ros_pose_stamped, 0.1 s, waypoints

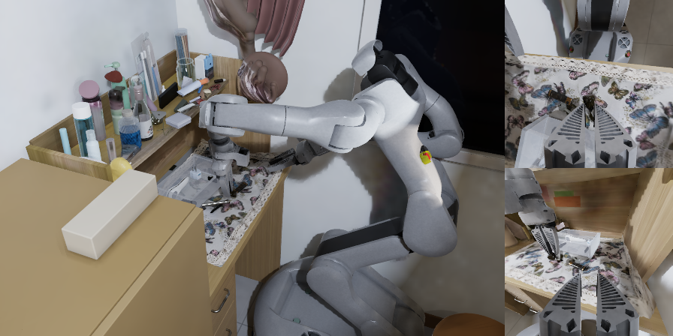R 356 -170 89, 82 23 -53, 26 -96 0, 37. L 461 17 61, -4 -12 -99, -12 99 -11, 20. Camera -124 1236 1090, 31 -77 -56, -93 -37 0
right_pose: {position: {x: 0.3557, y: -0.1695, z: 0.0892}, orientation: {x: -0.866, y: -0.116, z: -0.481, w: 0.065}}
right_gripper: {position: 0.0375}
left_pose: {position: {x: 0.4613, y: 0.0167, z: 0.0614}, orientation: {x: 0.061, y: -0.996, z: 0.058, w: 0.023}}
left_gripper: {position: 0.0198}

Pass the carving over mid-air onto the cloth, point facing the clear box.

right_pose: {position: {x: 0.3468, y: -0.1796, z: 0.0912}, orientation: {x: -0.866, y: -0.115, z: -0.482, w: 0.068}}
right_gripper: {position: 0.0384}
left_pose: {position: {x: 0.4779, y: 0.0558, z: 0.0614}, orientation: {x: -0.014, y: -0.998, z: 0.052, w: 0.016}}
left_gripper: {position: 0.0157}
